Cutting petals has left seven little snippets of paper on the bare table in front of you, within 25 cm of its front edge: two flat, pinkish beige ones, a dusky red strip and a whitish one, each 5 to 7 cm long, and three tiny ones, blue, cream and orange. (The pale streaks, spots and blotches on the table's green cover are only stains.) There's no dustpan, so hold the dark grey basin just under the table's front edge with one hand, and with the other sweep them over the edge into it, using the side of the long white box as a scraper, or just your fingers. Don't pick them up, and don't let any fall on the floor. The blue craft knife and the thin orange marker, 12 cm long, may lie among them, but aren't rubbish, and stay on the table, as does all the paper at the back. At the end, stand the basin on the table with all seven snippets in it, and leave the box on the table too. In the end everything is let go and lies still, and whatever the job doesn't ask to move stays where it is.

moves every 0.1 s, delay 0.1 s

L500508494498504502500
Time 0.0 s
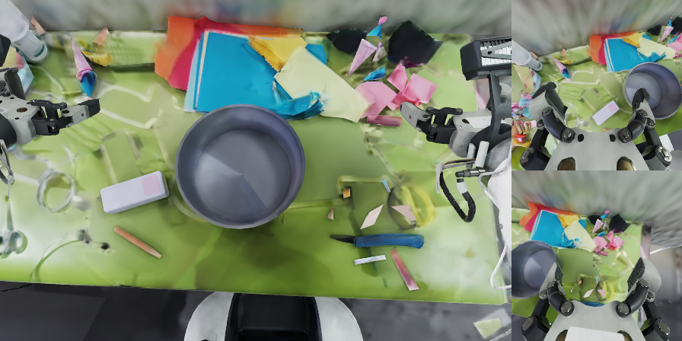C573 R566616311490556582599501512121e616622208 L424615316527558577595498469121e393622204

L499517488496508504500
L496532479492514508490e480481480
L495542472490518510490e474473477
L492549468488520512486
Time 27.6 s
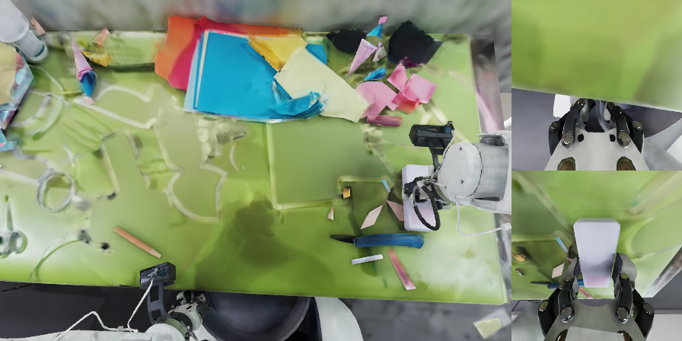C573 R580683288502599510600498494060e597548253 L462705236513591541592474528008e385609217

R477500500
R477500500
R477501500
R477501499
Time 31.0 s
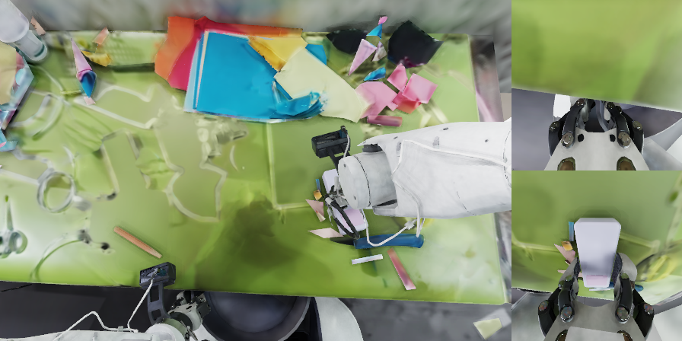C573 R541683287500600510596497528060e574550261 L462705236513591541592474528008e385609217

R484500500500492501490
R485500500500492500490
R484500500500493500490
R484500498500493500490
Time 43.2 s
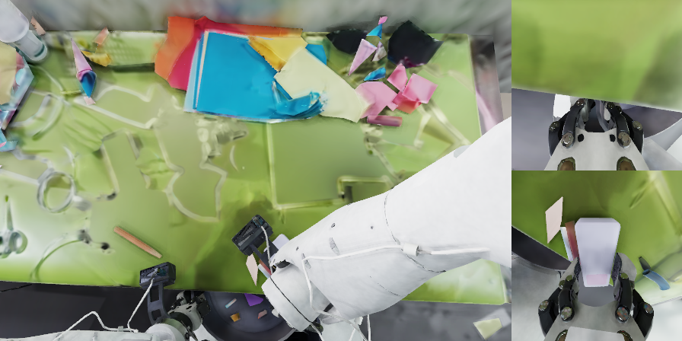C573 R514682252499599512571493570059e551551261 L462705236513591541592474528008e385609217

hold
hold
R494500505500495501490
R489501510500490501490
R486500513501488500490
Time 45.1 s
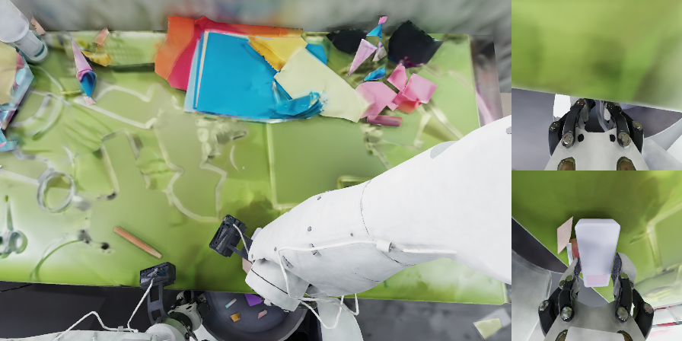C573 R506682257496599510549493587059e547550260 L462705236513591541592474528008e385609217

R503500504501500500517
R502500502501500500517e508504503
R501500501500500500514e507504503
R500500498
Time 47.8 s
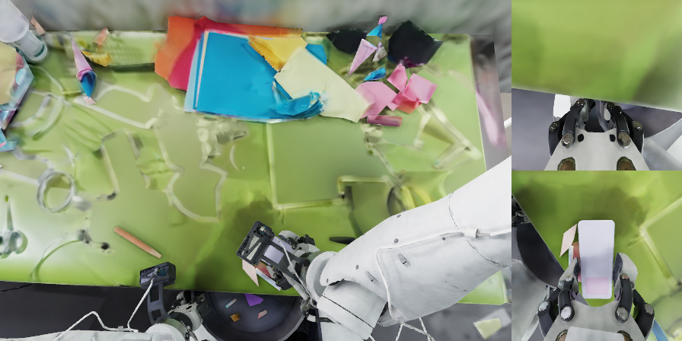C573 R506682258458587526552500585061e569560265 L462705236513591541592474528008e385609217

R500501500500500500460
hold
R495501495501497500490
R491501491502494499490
R488501485501491499490
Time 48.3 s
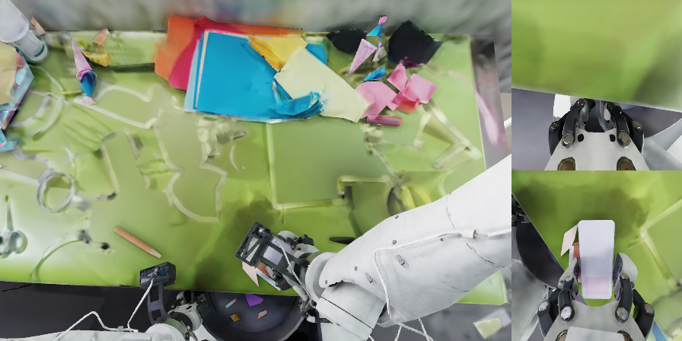C573 R505682258457586526550498586061e568560265 L462705236513591541592474528008e385609217

R488501482499489500490
R489501481499488500490
R491500483500489500490
R492500482499489500490
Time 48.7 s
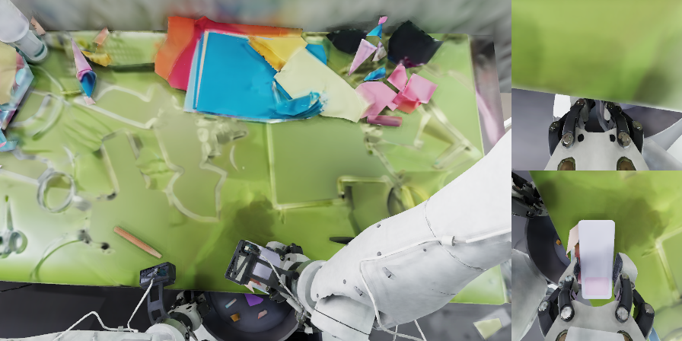C573 R500682252454586520537498593061e562560265 L462705236513591541592474528008e385609217

R493501482499490500490
R494501482500492500490
R494500480500493500490
R495500479499494499490
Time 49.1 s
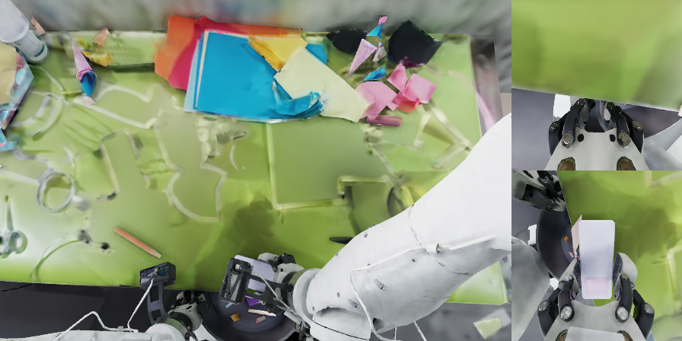C573 R497682246452586515525498597061e558559265 L462705236513591541592474528008e385609217

R495500479499495499490
R498487492499497500490e507490498
R501473504498499501490e518474495
R508476532499497502490
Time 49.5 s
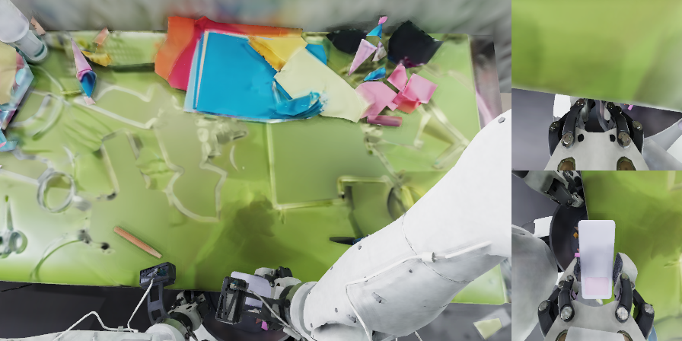C573 R497680240452587510519500598061e557557264 L462705236513591541592474528008e385609217

R514487549501494501490
R522496564503495499490
R522497563502495500490
R522499560502495500490
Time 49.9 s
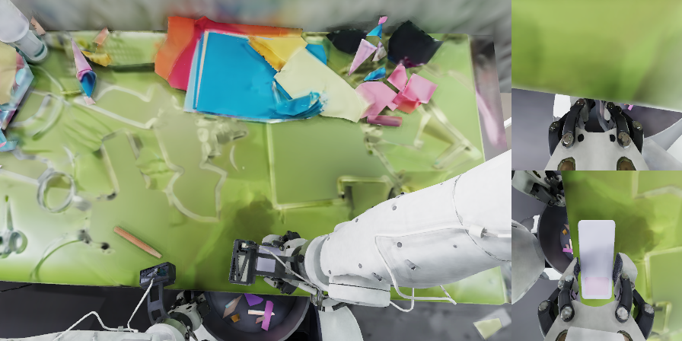C573 R502675257450587504510502599061e563547261 L462705236513591541592474528008e385609217

R520499556502496500490
R513499540502497500490
R508499527
R502499510
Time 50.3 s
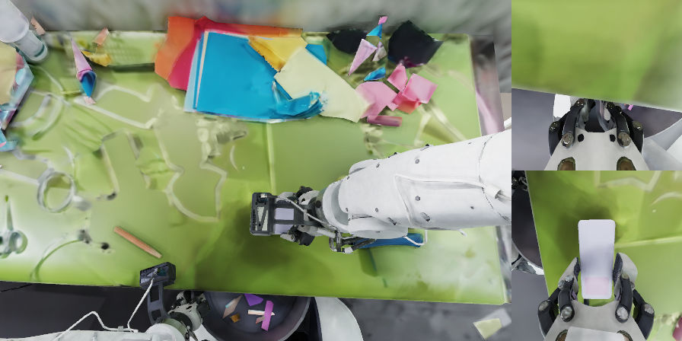C573 R509675275451587502505500600061e566546260 L462705236513591541592474528008e385609217

R500499504
hold
hold
R499506500 L488500497
R499513500 L476500495
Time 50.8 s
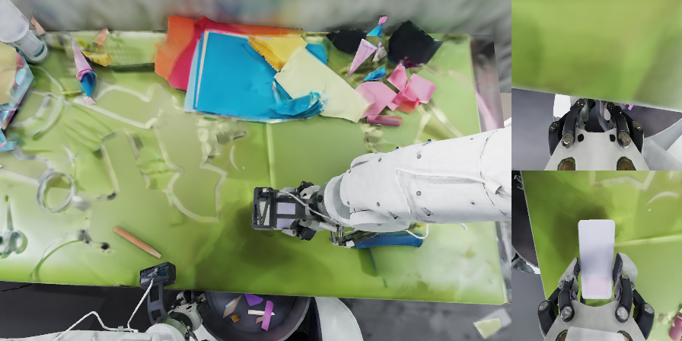C573 R509675276450587503505500600061e566546261 L462705236513590541592474528008e384608217

R500516500 L458501491
R500516500 L448501489
R500512501 L442501483
R500509500 L442501480
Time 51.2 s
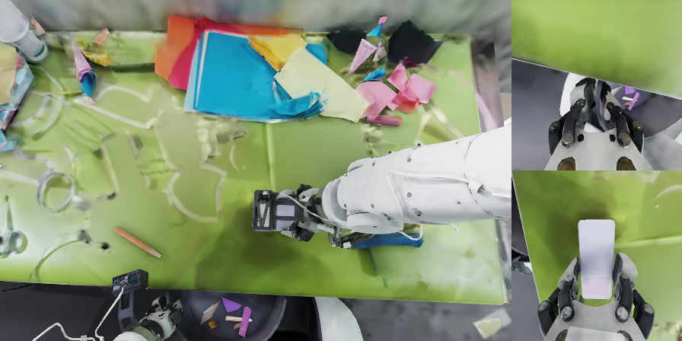C573 R509681276450587502505500600061e566551263 L446705232514590541592473528008e377597213

R500504501500499500524 L445502473
R500501500500499500524 L447502467
R500500501500500500521 L450502460
R500500500500500500505 L450502459
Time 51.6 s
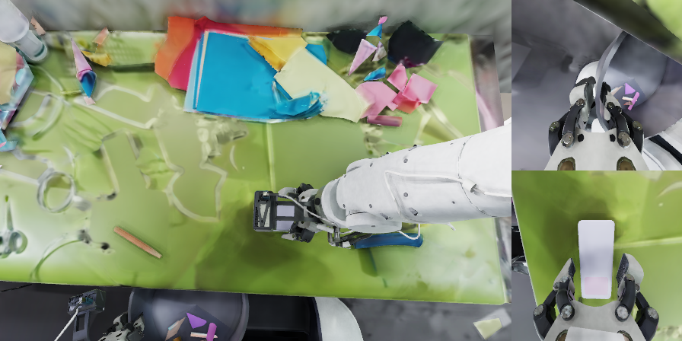C573 R509682277450587502504500600081e566552263 L427705222514590542592473528008e372584206

R503490500 L450503457
R505479500 L448505455
R513464501 L447503453
R520454500 L446500453
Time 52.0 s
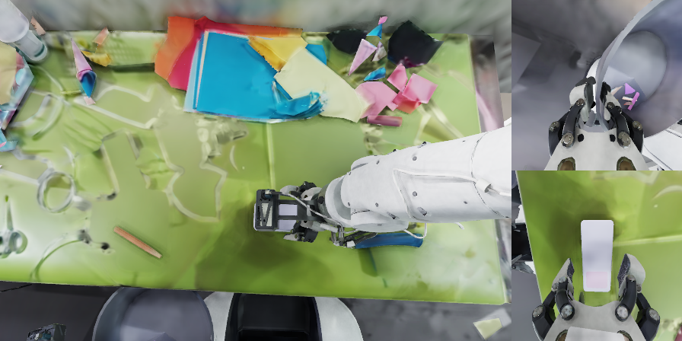C573 R511677276450587501504501600084e567547261 L408706206514590542592472528008e371578202

R530455501 L458476465
R536461501 L471454477
R529472501 L484440491
R519481501 L491436496
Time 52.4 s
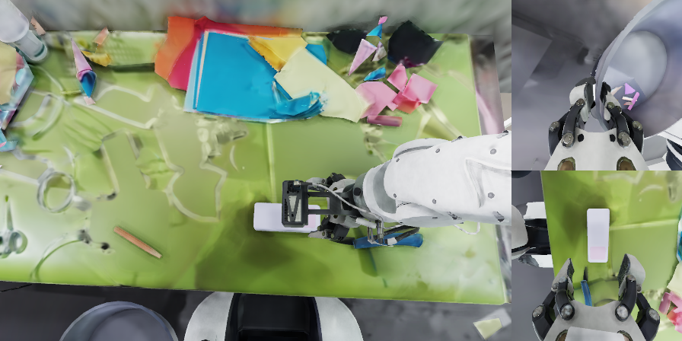C573 R522661276450587501504500600084e575534253 L394694194514590541593474527008e371565199

R509491500 L495436509e516432504
R504497500 L496438517e523434512
L504454534500502500494
L508468548500504501494
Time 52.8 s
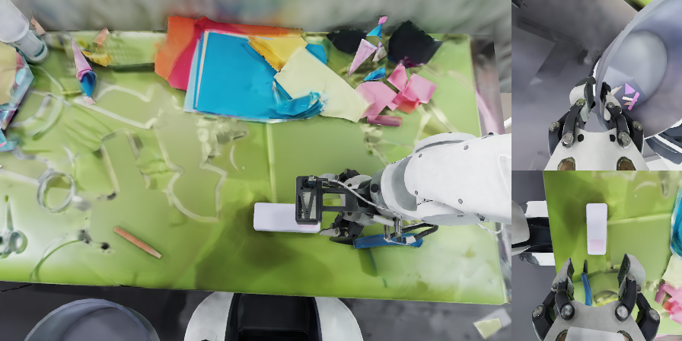C573 R526657276450587502504500600084e578530249 L392671199513591540592474528008e377540198

L513484563501505500494
L514493566501505500494
L516497569502505500494
L516498569503505500494
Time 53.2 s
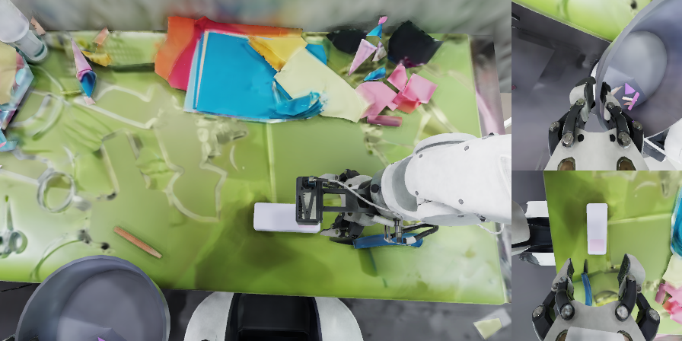C573 R526657276450587502504500600084e578530249 L397665221515591538594475524008e383529199

L518498568503505500494
L521498567502505499494
L524498566502504499494
L524499567502503500494
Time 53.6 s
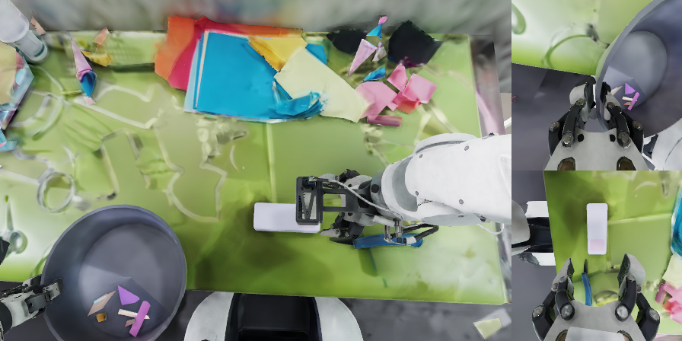C573 R526657276450587502504500600084e578530249 L404666246517591537595475519008e380534198

L527499566502503500494
L529498566503503499494
L531498564503502499494
L531498564502502499494
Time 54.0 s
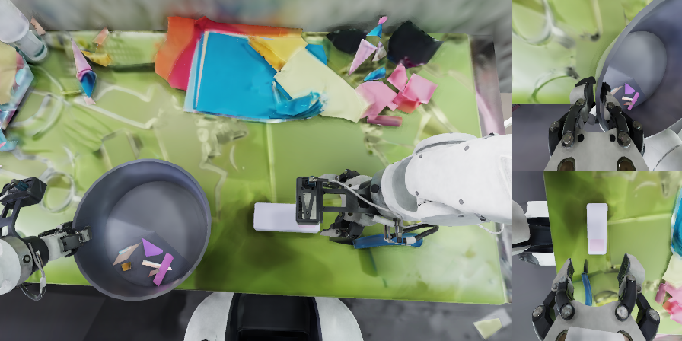C573 R526657276450587502504500600084e578530249 L414667270518591537596475515008e373552201

L529499559502502499494
L525501555503501499494
L519508540
L513513528
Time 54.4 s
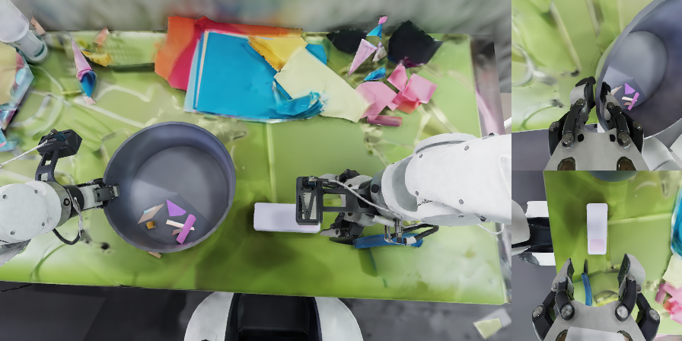C573 R526657276450587502504500600084e578530249 L425668290519591537596475511008e371577207

L505512513
L501509505
L498504502
L499501502
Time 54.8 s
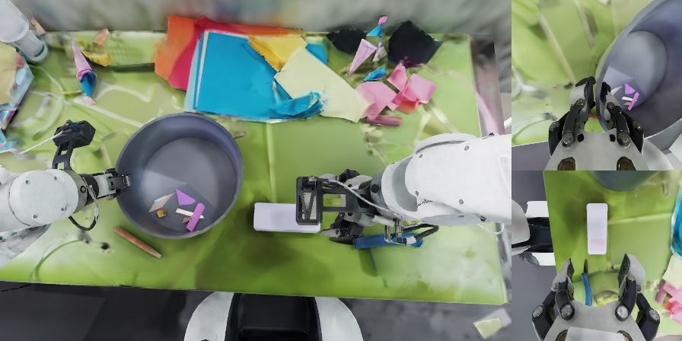C573 R526657276450587502504500600084e578530249 L427672295520590538596474512008e373586210

hold
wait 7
L499499500500500501540
L499499499499500501540
L499492496499500500539
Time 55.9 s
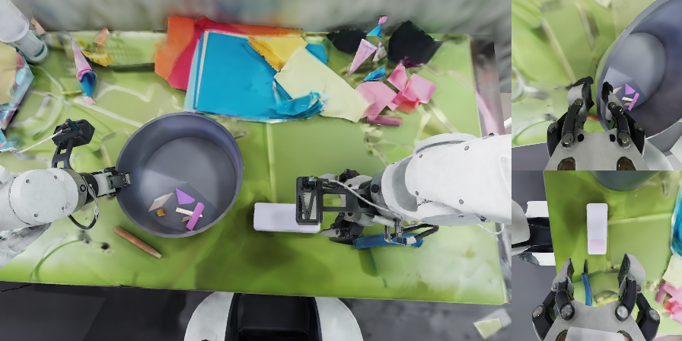C573 R526657276450587502504500600084e578530249 L426672296519590538596475512025e373585210

L498485494500500500519
L493469487500500500507
L491458479
L489455471
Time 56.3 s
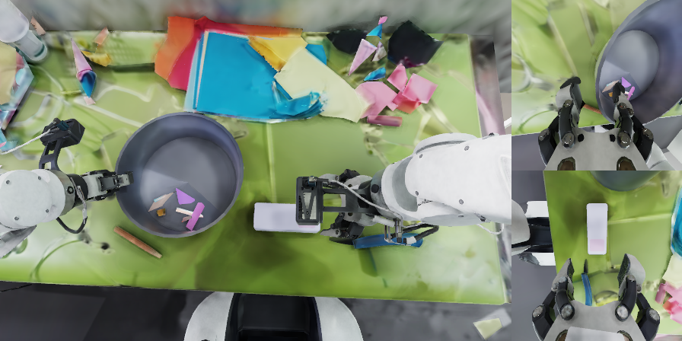C573 R526657276450587502504500600084e578530249 L425664292520591538596474513054e372576207

L490458465
L492470470
L494480478
L498490488e507476493
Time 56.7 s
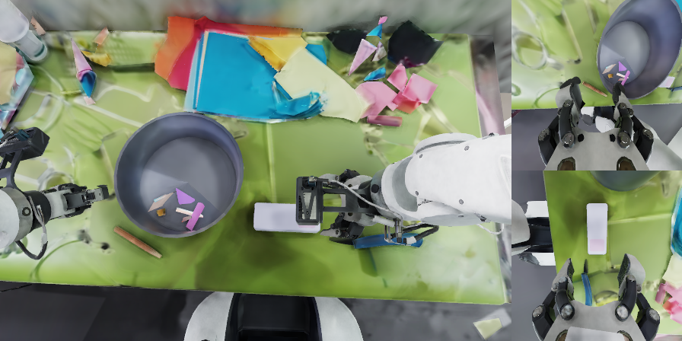C573 R526657276450587502504500600084e578530249 L422649281519591538596474512054e372552200

L499497495e504488499
L500501497
L501501498
hold
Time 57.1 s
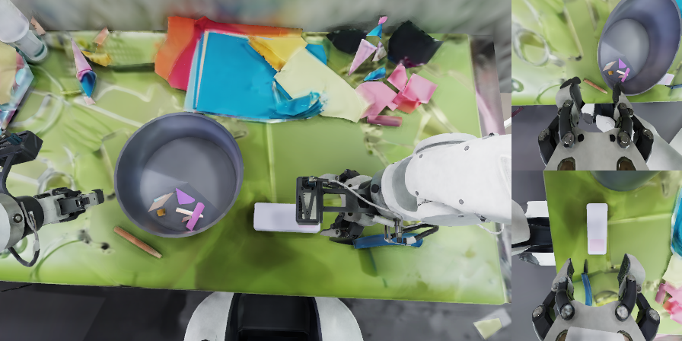C573 R526657276450587502504500600084e578530249 L421647280519590538596475512054e374547199

L501500498
L501501498
hold
hold
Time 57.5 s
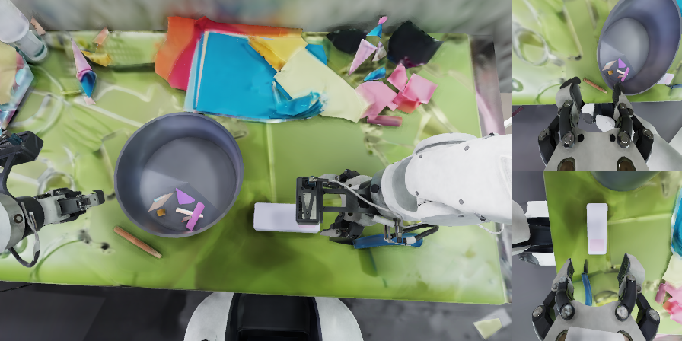C573 R526657276450587502504500600084e578530249 L421647280519591538596475512054e374547199

hold
hold
hold
hold
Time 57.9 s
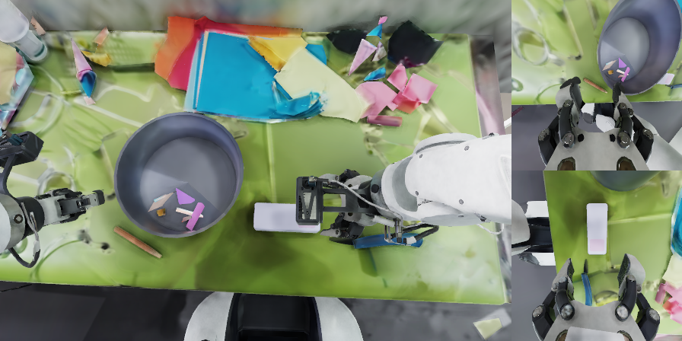C573 R526657276450587502504500600084e578530249 L421647279519591538596475512054e374547199

hold
hold
hold
hold
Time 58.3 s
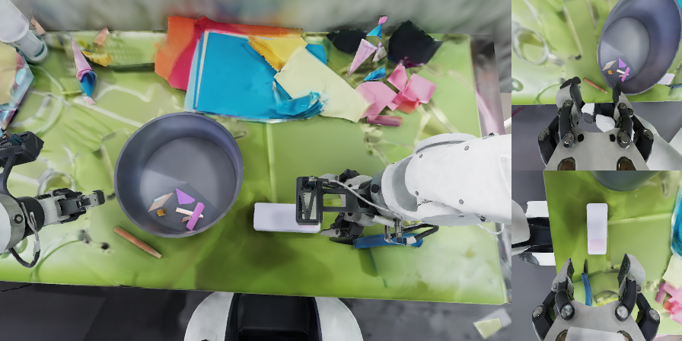C573 R526657276450587502504500600084e578530249 L421647279519591538596475512054e374547199

hold
hold
hold
hold
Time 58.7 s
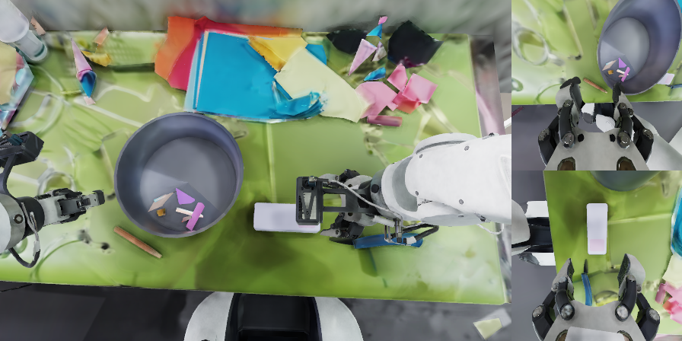C573 R526657276450587502504500600084e578530249 L421647279519591538596475512054e374547199

done
